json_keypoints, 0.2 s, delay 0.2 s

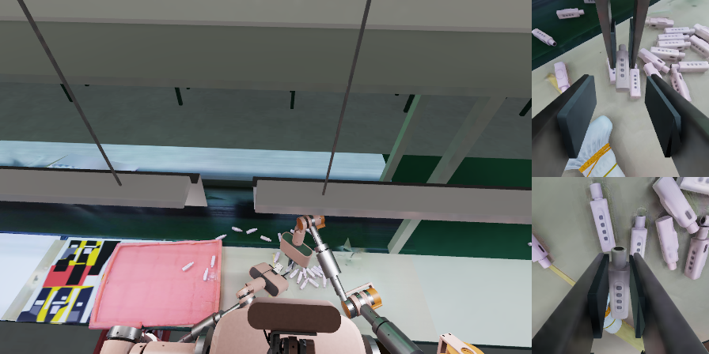R 472 -53 63, -8 6 -100, -65 -76 1, 13. L 426 -11 92, 59 -49 -64, -64 -77 0, 34. Camera -122 42 1242, 69 3 -72, 5 -100 1
{"right": {"points": [481.9, -59.2, 182.1, 482.7, -40.0, 62.5, 461.4, -65.2, 62.9]}, "left": {"points": [355.2, 48.1, 168.8, 408.4, -31.8, 91.8, 443.3, 10.0, 91.8]}}

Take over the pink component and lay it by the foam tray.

{"right": {"points": [480.0, -59.5, 182.1, 477.4, -43.8, 62.7, 464.5, -59.0, 62.7]}, "left": {"points": [372.9, 30.2, 144.9, 426.8, -49.0, 68.1, 460.4, -8.6, 67.9]}}
